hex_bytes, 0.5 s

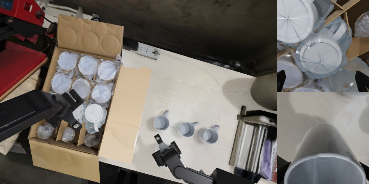R 132 1001 -172, -2 100 0, 87 2 50, 81. L -281 764 35, 0 100 0, -72 0 -69, 100. Camera 1127, 0 99 14, 100 0 0

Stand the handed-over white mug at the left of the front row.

80380994D7F27F07F65217FC802801800800800007
